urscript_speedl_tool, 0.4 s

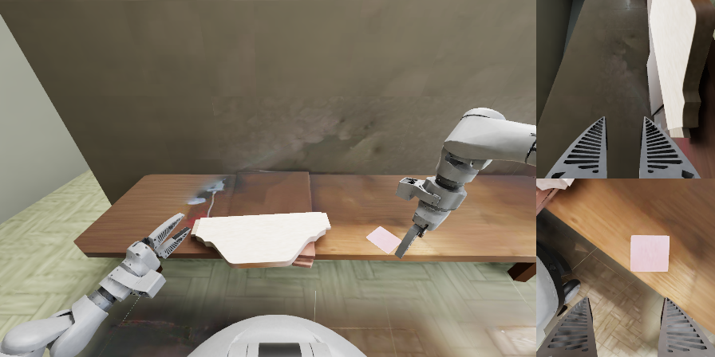R 441 563 426, 0 100 0, 81 0 59, 117. L -275 522 471, 48 -7 87, 5 100 5, 58. Base. Camera 675, 0 59 81, 100 0 0

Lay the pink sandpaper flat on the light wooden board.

speedl(in_tool([0.000, 0.000, 0.000, 0.00, 0.00, 0.00]), a=5) # right
rq_move(4) # right
speedl(in_tool([0.000, 0.000, 0.000, 0.00, 0.00, 0.00]), a=5) # left
rq_move(131) # left
set_base([0.050, 0.000, 0.000])
